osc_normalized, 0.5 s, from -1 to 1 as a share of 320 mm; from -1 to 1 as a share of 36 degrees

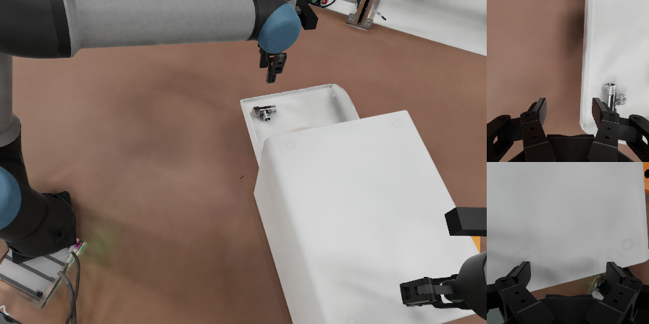R 141 -239 322, -3 -2 -100, 39 -92 1, 85. L 549 178 162, -22 -2 -97, -76 -62 19, 53. Camera -1 -1 832, 39 18 -90, 41 -91 0

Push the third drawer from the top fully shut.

[0.000, 0.000, 0.000, 0.000, 0.000, 0.000, -1.00, 0.028, 0.042, -0.117, -0.168, -0.037, 0.018, -0.24]
